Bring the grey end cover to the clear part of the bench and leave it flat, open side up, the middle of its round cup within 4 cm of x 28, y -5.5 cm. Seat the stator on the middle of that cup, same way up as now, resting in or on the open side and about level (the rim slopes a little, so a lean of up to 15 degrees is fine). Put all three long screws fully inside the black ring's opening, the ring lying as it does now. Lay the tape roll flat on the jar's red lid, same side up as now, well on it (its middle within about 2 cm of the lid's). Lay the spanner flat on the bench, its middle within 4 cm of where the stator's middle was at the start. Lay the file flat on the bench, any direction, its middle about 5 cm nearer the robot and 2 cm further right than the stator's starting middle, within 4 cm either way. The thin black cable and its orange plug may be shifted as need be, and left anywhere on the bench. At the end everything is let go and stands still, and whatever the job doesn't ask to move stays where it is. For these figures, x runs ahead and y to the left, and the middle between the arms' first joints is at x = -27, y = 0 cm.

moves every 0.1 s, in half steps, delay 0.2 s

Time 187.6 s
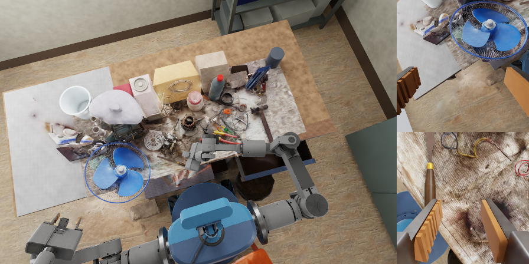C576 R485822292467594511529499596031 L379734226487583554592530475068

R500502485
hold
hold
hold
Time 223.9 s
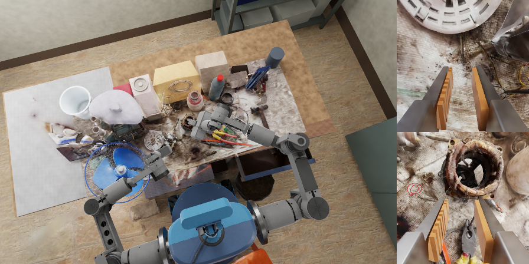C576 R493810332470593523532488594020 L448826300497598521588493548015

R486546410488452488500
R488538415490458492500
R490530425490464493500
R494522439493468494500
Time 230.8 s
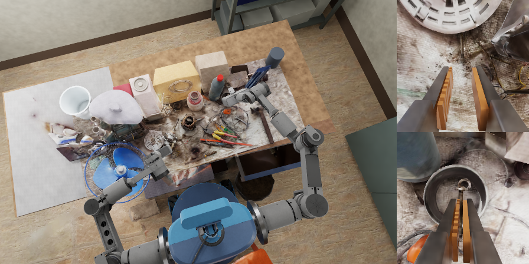C576 R543822381482591538589499545002 L448826300497598521588493548015

L499518507
L497554517
L498562514
L498530505
L501506502
hold
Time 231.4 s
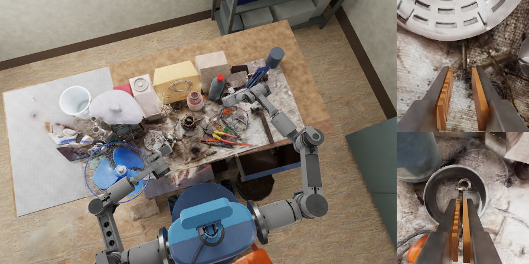C576 R543822381482591538589499545002 L447835301496598521587493548015

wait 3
L500502500
L500504500
L500504500
L500504500
hold
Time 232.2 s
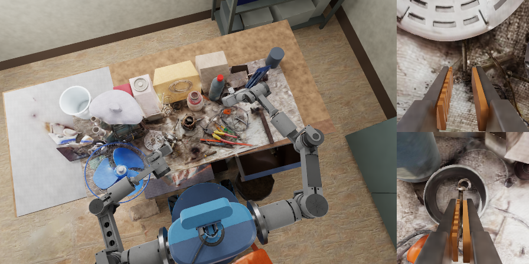C576 R543822381482591538589499545002 L447836302496598521587493548015

L500502500
L500500500
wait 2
L499498498
L499496498
hold
L502500499
L500504500
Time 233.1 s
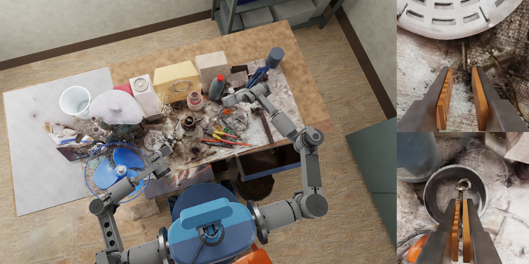C576 R543822381482591538589499545002 L447836302496598521588493548015

L500502500500500500486
L499500498500500500486
L500500500500500500495
L500500500500500500495
L500500500500500500495
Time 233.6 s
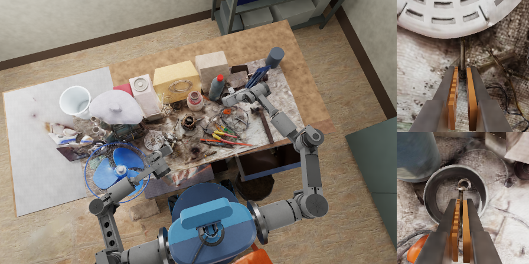C576 R543822381482591538589499545002 L447836301496598521588493548006

L506498489
L512496479
L513496476
L511496480
L512466479
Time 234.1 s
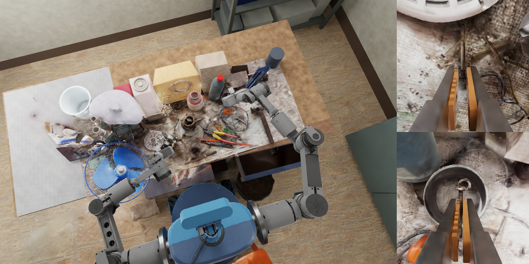C576 R543822381482591538589499545002 L449835299497598521588493548006

L514436474
L538436467500514500495
L559446460500528500495
L566448457499532503495
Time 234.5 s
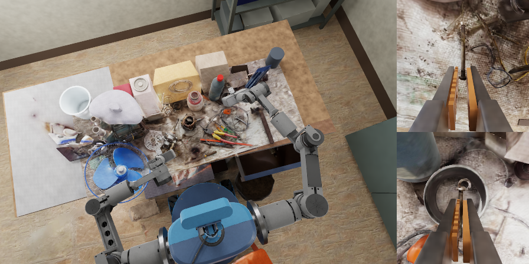C576 R543822381482591538589499545002 L453827293497598521589493546006

L567448459499532503495
L538472478500518500495
L508494494
hold
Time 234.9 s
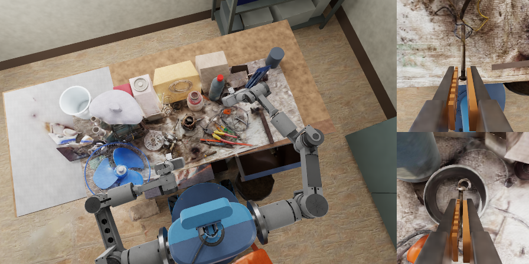C576 R543822381482591538589499545002 L467816285501598521597494525006

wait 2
L501500502
L503502501500506500495
L503504503498512501495
L505506506498514501495
L508508507498518501495
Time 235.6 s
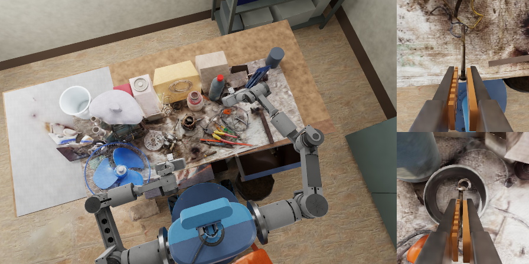C576 R543822381482591538589499545002 L467816285501598521597494522006

L510510508496524502495
L513512509496528502495
L513512509498530501495
L513514509498532501495
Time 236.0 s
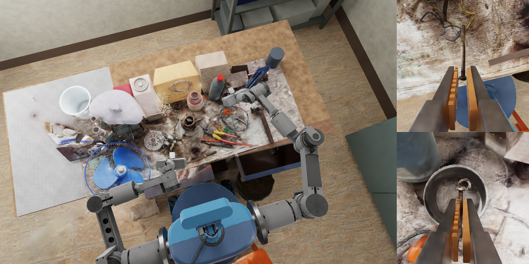C576 R543822381482591538589499545002 L469818287503598518600496502006

L516516510496536502495
L517516512496538502495
L517516512498538501495
L517518512500538500495
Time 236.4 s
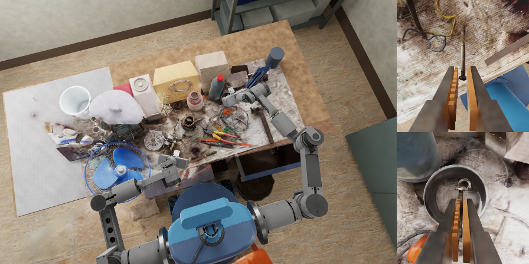C576 R543822381482591538589499545002 L471821289506599515597497477006

L515520513500540500495
L514518511500540500495
L516518510499540498495
L517520512501540497495
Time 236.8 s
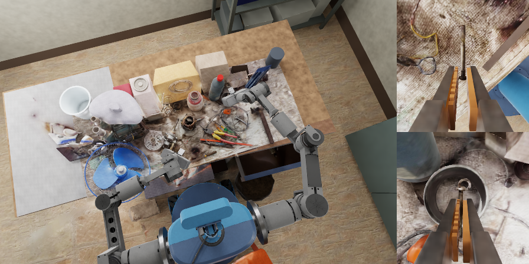C576 R543822381482591538589499545002 L475825292510599512585498448006

L514518511502538499495
L513518509502536499495
L513518509502534499495
L510516508502532499495
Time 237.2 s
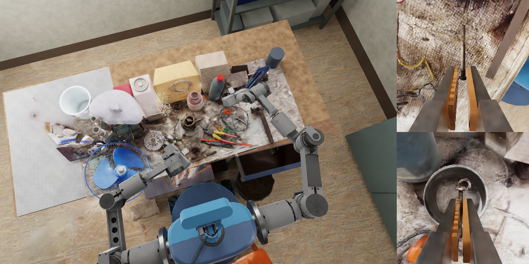C576 R543822381482591538589499545002 L478829295515599509565498424006

L510516507504530498495
L510514507504526498495
L507512506501524497495
L507510506501520497495
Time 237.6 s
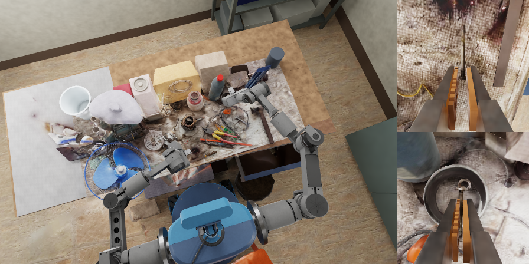C576 R543822381482591538589499545002 L480832296518598507544499410006

L506508504502514499495
L503506503502512499495
L503504501500506500495
hold
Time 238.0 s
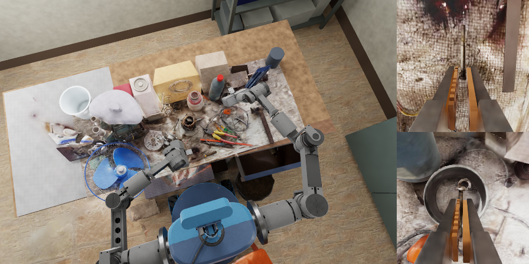C576 R543822381482591538589499545002 L481834298520598506530500405006

hold
hold
hold
hold
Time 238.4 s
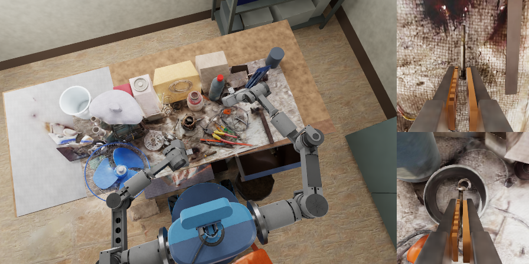C576 R543822381482591538589499545002 L482835298520598506529500404006

R491504509
R483510516
R483510510
R490516502
R498524501
R500528500
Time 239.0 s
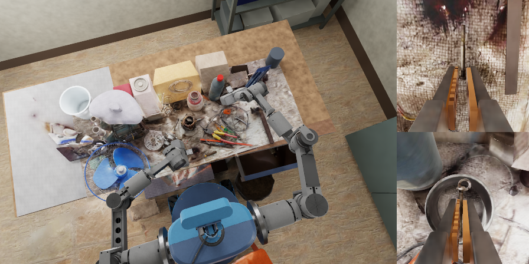C576 R541825384482591538589499545002 L482835298520598506529500404006

R500528500
R500528500
R500524500
R499512498500500500514 L500500500500500500514
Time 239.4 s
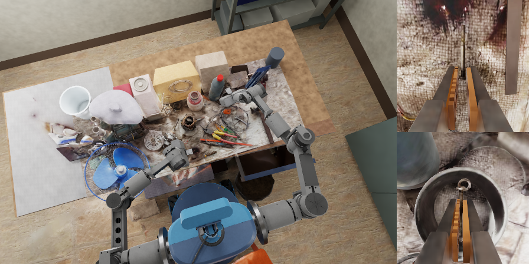C576 R541831384482591538589500545002 L482835298520598506529500404006

R499504498500500500509 L500500500500500500508
hold
hold
hold
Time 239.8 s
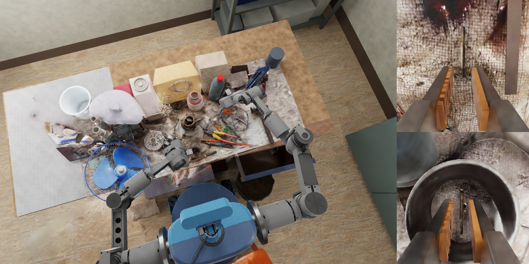C576 R540832383481591538589500545012 L482835298520598506529500404015

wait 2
R501472502 L487458499502496495500
R500444500 L472414502504490489500
R495434494500494500500 L460402505507484486500
R491436484498488501500 L456402505508482483500
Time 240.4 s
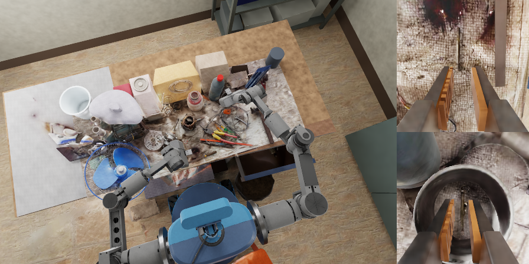C576 R540829383482591538589499545011 L480829297523597506531499405014

R486436478497482499500 L451402504508482483500
R485436476497480499500 L451402504508480483500
R483434473497480499508 L451402504509480485500
R484434474497478497508 L453402504509480485500
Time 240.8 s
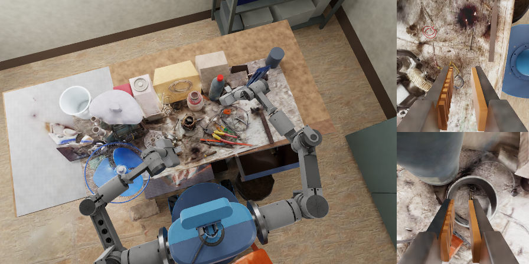C576 R538815380478591534584500554011 L471807298533593515543499410014

R490462487499488498500 L473444503505490491500
R497492497 L492488501
hold
hold
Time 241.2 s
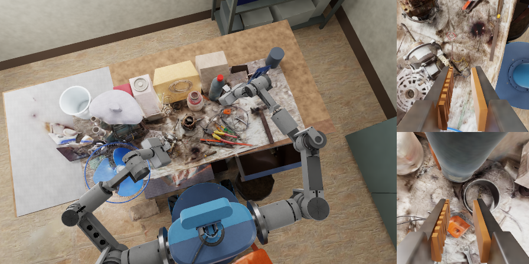C576 R535805375475592530577500564018 L464792299538589523553500415014

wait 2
L499502503502498499500
L493508510502494499500
L486516517503490501500
L478524525504488500500
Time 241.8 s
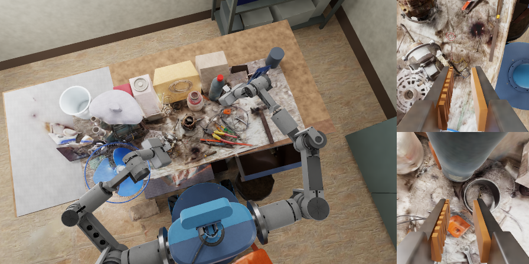C576 R535805375475592530577500564018 L464792299538589524553500415014

L473530532508484499500
L470536536508480499500
L466540535510480498500
L464544536512478497500
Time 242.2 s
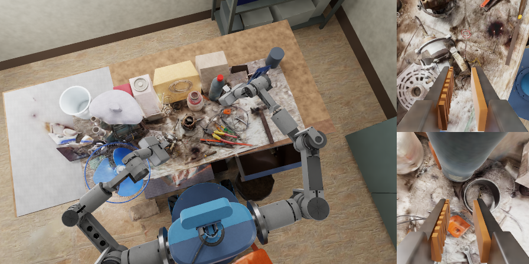C576 R535805375475592530577500564018 L458799306535588534564504423014

L461546535512478497500
L463546530514478496500
L466544526514478496500
L468544521515480493500
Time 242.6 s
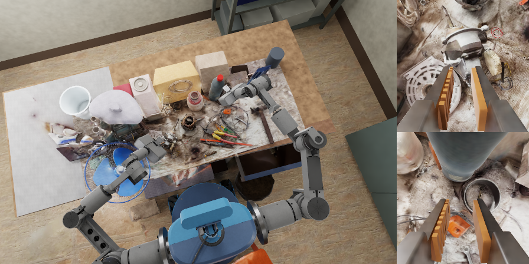C576 R535805375475592530577500564018 L450809314530583548577508437014

L473542512516482493500
L477540504515486493500
L484536498514488492500
L491532491513490490500
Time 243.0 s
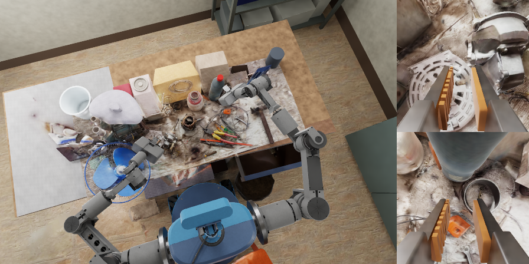C576 R535805375475592530577500564018 L444817317527576559585510448014

L499528483513494490500
L505526476511496491500
L510524469509498491500
L516520467508500490500
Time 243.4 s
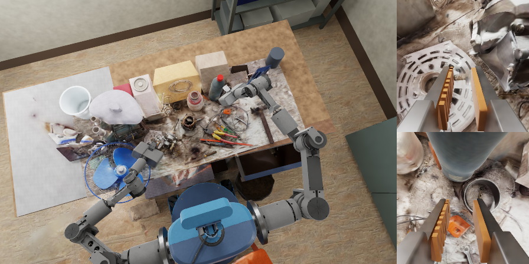C576 R535805375475592530577500564018 L443823314528567568589508455014

L519516465508502490500
L519514465507504490500
L519512465503504492500
L519508469504504494500
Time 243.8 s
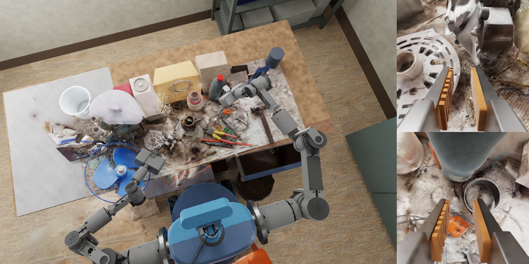C576 R535805375475592530577500564018 L448828306535559573589503455014

L516506473502504495500
L511506480
L506504489501500497500
L503500497
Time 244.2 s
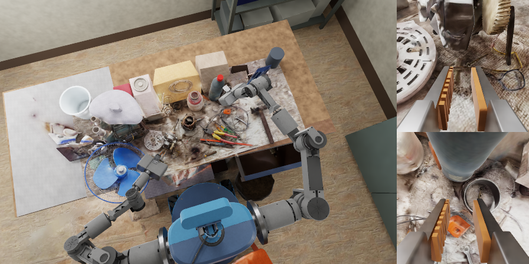C576 R535805375475592530577500564018 L451829301538557573588501453014

hold
hold
hold
hold
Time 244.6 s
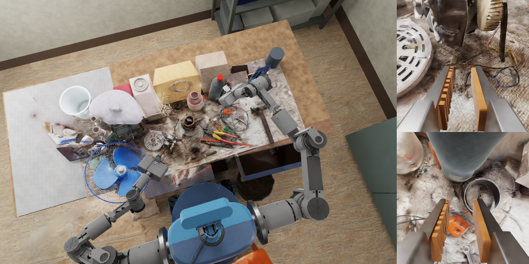C576 R535805375475592530577500564018 L451829300539556573588500453014

R481506482499490498500
R432528437497466493500
R381552378496438486500
R352564323494418483500
R348566286493406484500
R365560269492404486500
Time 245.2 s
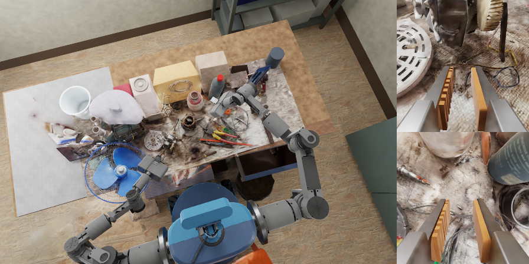C576 R517812357474595520551496586018 L451829300539556573588500453014

R396546279493412490500
R428532317496430495500
R460518388497458497500
R487506457499484498500
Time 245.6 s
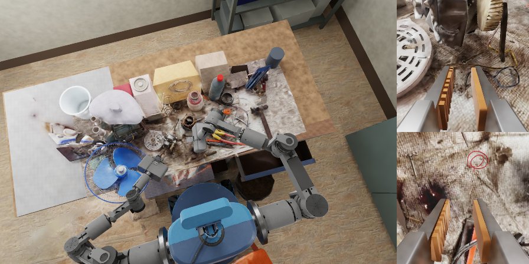C576 R491824310477597498484499599018 L451829300539556573588500453014

R499500492
hold
hold
hold
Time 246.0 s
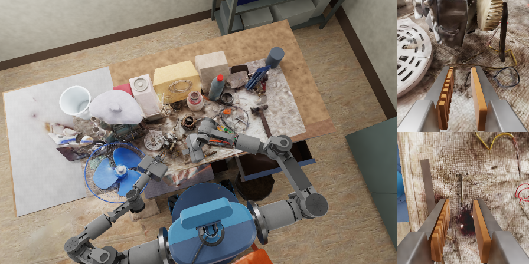C576 R488825300478597494471500596018 L451829300539556573588500453014

R496510500
R490522498
R489526496500502500500
R489526494
R489526494
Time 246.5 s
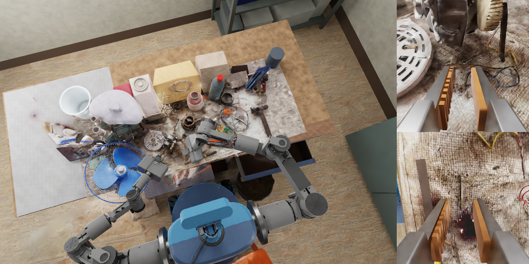C576 R487829300479598494472500596018 L451829300539556573588500453014

R489524496
R492520497500502500500
R495516498
R495514498
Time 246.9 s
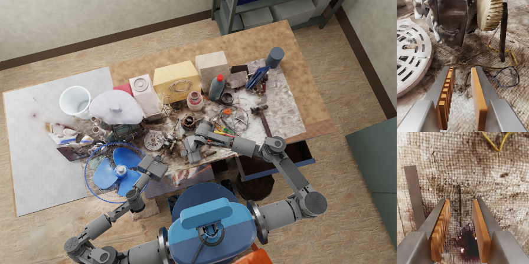C576 R485834299479598494473500596018 L451829300539556573588500453014

R497508499500500500482
R500502500498500501482
hold
hold
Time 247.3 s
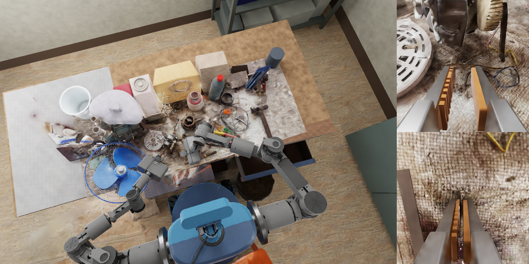C576 R484836299479598494473500596003 L451829300539556573588500453014

hold
R500484500
R500468500
R511460515501512502499
R521456532499524503499
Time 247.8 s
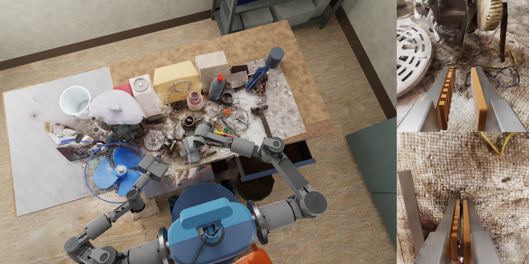C576 R484834299478597494473500596003 L451829300539556573588500453014

R527454540498526505499
R526454539498526505499
R515474524499514503499
R503494507
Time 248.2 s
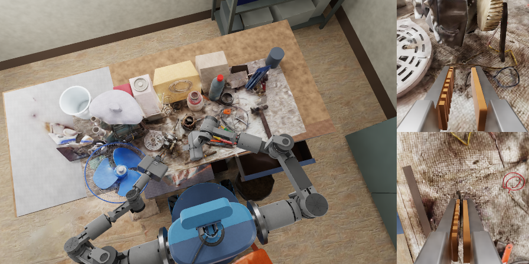C576 R489823306474597497493501600003 L451829300539556573588500453014

hold
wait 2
R506502517500508500499
R522502567502528504499
R546504626501554508499
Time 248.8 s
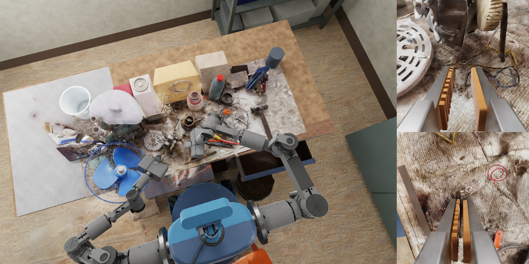C576 R490822308474597498495501600003 L451829300539556573588500453014

R577504674501574513499
R608502699505584515499
R636502704506588517499
R653498688506584517499
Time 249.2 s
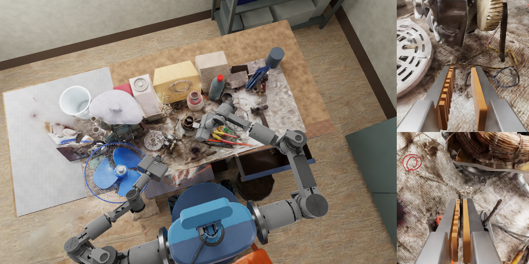C576 R502823337468594512539502592003 L451829300539556573588500453014

R654496656507574515499
R632496616506556513499
R583496568503532507499
R530498524502512504499
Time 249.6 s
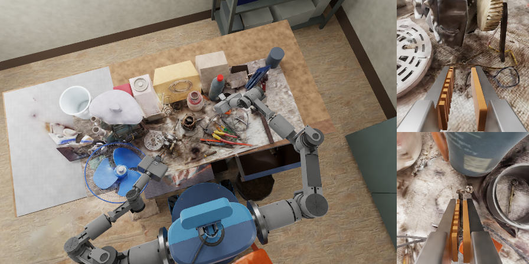C576 R533822374471589535584506554003 L451829300539556573588500453014

R503500503
hold
hold
hold
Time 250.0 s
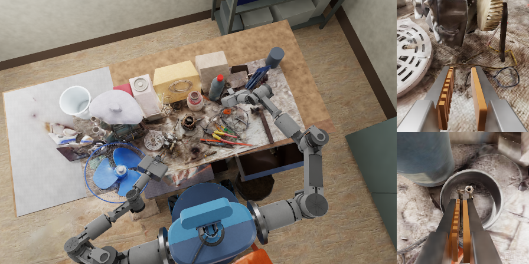C576 R540822380473588539589508546003 L451829300539556573588500453014

L501502502
L502502504
L503502503500502500500
L502502504
L502502504
L503502503498502501500
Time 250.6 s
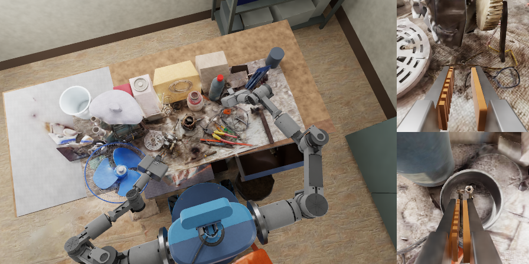C576 R540822380472588539589508545003 L452830300539556573588500452014

L503502503
hold
L502500504
L502502505500502500500
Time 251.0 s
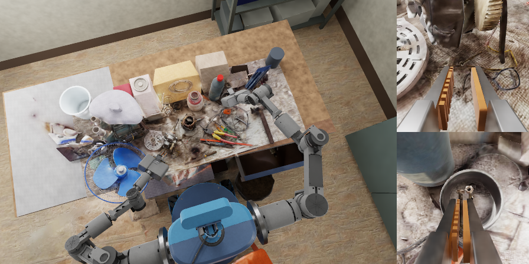C576 R540822380473588539589508545003 L452830301540557572587500451014

L502502504
L502500504
L502502504499502503500
L503502503
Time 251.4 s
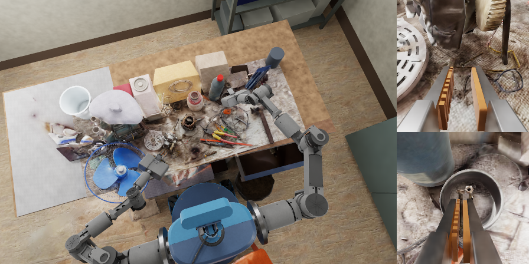C576 R540822380473588539589508545003 L453830302541557571587500451014

L503502503
L502502504
L502502504
L503502503500502500500
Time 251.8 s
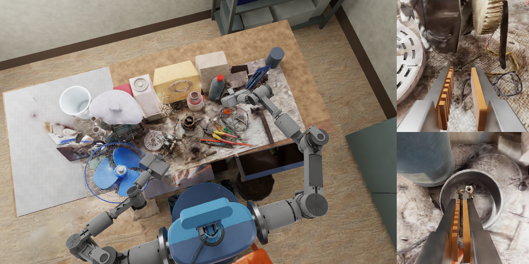C576 R540822380473588539589508545002 L454831302541558571586500449014

L502500504
L502500504
L502502504498502501500
L502502504
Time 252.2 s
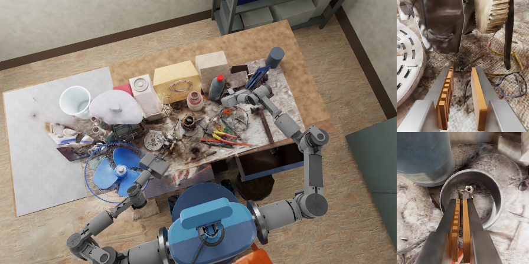C576 R540822380473588539589508545002 L454831303541558570586500449014

L503502503
L503502503
L502502504
L502502504
